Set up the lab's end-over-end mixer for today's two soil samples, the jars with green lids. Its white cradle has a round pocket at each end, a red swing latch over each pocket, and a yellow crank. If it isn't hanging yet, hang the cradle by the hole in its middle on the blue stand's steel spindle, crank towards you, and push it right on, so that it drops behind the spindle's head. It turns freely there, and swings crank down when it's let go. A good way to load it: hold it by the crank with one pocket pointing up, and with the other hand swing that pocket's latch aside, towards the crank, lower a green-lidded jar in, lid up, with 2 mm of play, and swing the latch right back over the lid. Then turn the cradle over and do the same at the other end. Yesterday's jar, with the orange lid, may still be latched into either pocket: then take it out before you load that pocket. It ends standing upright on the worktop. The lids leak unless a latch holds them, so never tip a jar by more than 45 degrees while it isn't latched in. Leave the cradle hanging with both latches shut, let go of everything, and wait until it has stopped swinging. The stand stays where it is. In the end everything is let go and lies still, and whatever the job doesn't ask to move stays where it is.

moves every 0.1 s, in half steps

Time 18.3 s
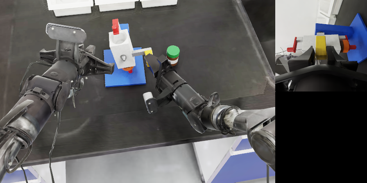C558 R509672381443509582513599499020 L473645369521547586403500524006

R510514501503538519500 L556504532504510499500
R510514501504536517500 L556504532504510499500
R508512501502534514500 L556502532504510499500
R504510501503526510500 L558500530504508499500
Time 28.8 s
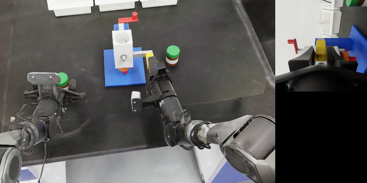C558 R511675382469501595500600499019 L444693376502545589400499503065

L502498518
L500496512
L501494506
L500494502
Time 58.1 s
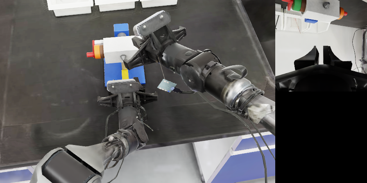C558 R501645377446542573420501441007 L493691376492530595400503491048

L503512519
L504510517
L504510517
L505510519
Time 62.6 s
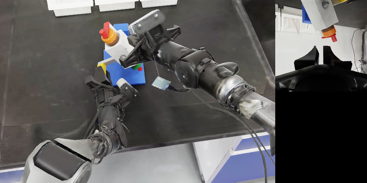C558 R498647379445541573420500440007 L476683380484505599451413497020

L485456492508524574500
L489456492508532576500
L495462491505530563500
L497470494503522549500
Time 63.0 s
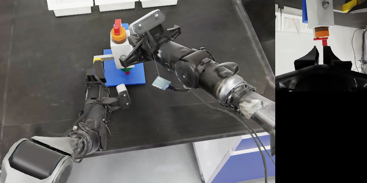C558 R498647379445541573420500440007 L475675380504500600492400500020

L495486495502510527500
L493494495502502512500
L493500495
L493500495
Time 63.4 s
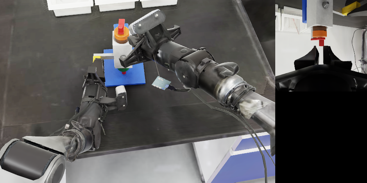C558 R498647379445541573420500440007 L475674380508500600501400500020

L493500495
L493502495
L493502495
L493500495
L492502497
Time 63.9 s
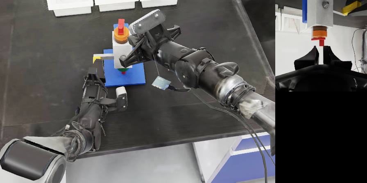C558 R498647379445541573420500440007 L475674379509499600502400499020

L492502499
L492500501
L494500501
hold
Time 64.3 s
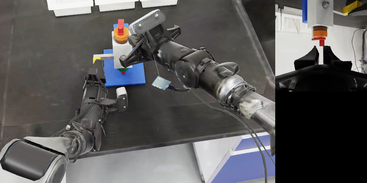C558 R498647379445541573420500440007 L475674379509499600502400499020

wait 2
R488502514502500500500
R476502531506500503500
R468504540506500503500
R464506541506500503500
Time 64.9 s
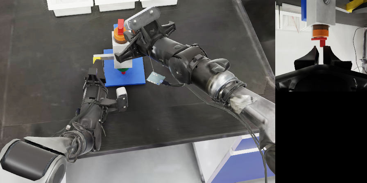C558 R496648384445539574420500440007 L475674379509499600501400499020

R469500532506498503500
R475496523
R481494507
R486492498
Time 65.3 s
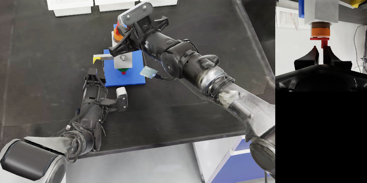C558 R491648389444536575420501440007 L475674379508499600501400499020

R483498492
R480500487500496500500
R474500486
R471498488500494498500
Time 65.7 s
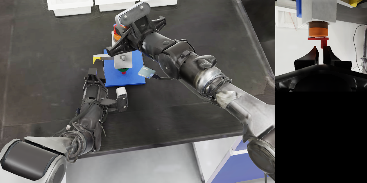C558 R490648389444536575420501440007 L475674379508499600501400499020

R467498493498494500500
R464498495498494498500
R463496503
R464496509
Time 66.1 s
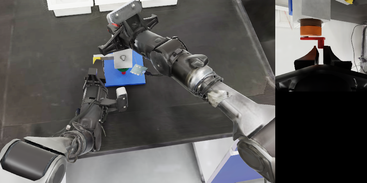C558 R484648391442536573421500438007 L475674379508499600501400499020

R472496516
R479496521
R487496522
R493496521500500498500
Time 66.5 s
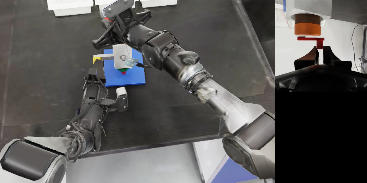C558 R481648396442536573422501438007 L475674379508499600501400499020

R498494518
R500492514
R501492506
R500492498
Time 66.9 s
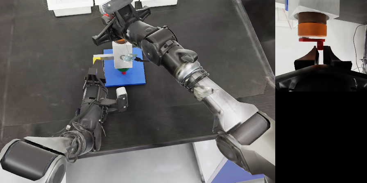C558 R480649399443536574421501438007 L475674379508499600501400499020

R501490496
R501490494
R512488484500500500500
R522484473
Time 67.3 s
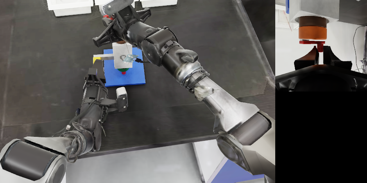C558 R481650398443537573421501438007 L475674379508499600501400499020

R538480459500502502500
R550474448
R556478443
R556474443504502503500
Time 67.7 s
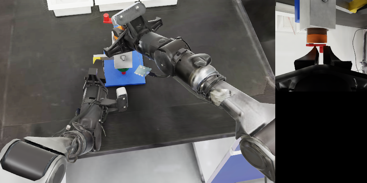C558 R489651390444540573421500439007 L475674379508499600502400499020

R540482455498510500540
R524486471496512499540
R516500474488520496540
R500514488491514493521
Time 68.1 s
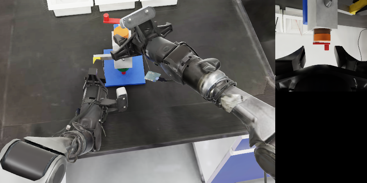C558 R494650386450542576417499445054 L475674379508499600502400499020

R491522505493512493507
R481520518499504496500
R485524520
R489524519
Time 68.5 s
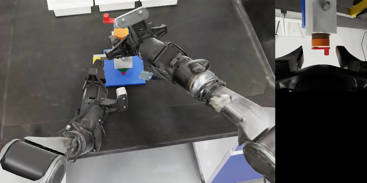C558 R491654389453544577414499449061 L475674379508499600502400499020

R495514509
R497508508
R497506510
R496506512
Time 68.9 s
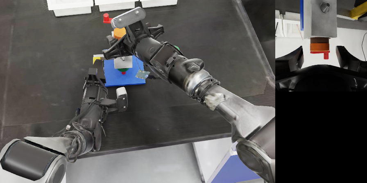C558 R490656391453544577414499448061 L475674379508499600502400499020

R498508512
R499510510
R501506508
R503500505
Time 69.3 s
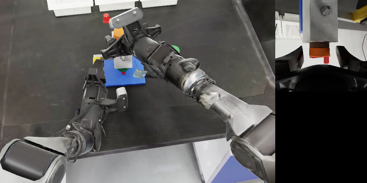C558 R489658392453545576414499448061 L475674379508499600502400499020

R504496501
R506494499
R506494499
R506494499
R504494499
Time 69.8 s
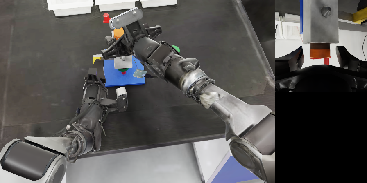C558 R489659392454545576414499449061 L475674379508499600502400499020

R504492499
R502492500
R500490500
R500490500
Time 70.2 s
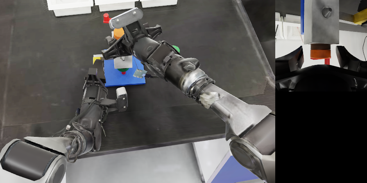C558 R489659392454546576414500449061 L475674379508499600502400499020

R500492500
R500494498
R500494498
hold
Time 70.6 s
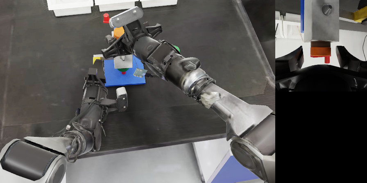C558 R489658392454545576414500449061 L475674379508499600502400499020

hold
hold
hold
hold
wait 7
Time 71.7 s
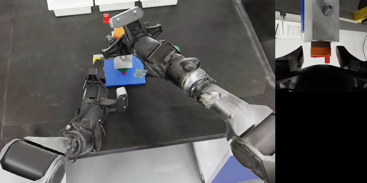C558 R489658392454545576414500449061 L475674379508499600501400499020

R500500500502500500460
R500500500502500500460
R498500500502500500460
R496498499502500500461
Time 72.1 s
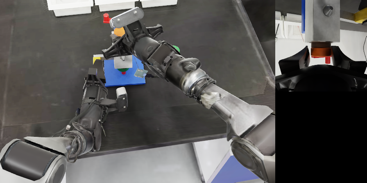C558 R490658392455545577414500449040 L475674379508499600501400499020

R496498499502500500461
R496498499500498500461
R496494499
R496488501
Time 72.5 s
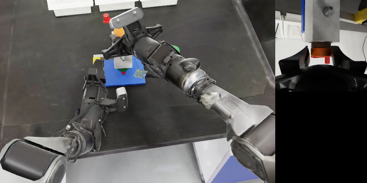C558 R490658392454545577414501449040 L475674379508499600501400499020

R498480502
R500472502
R500468502
R500464502
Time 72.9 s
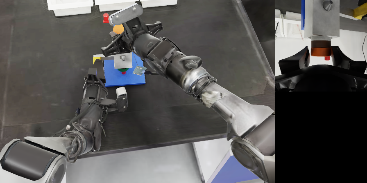C558 R489655392455546576414501448040 L475674379508499600501400499020

R500460502502502502490
R500460502
R500460502
R500458500
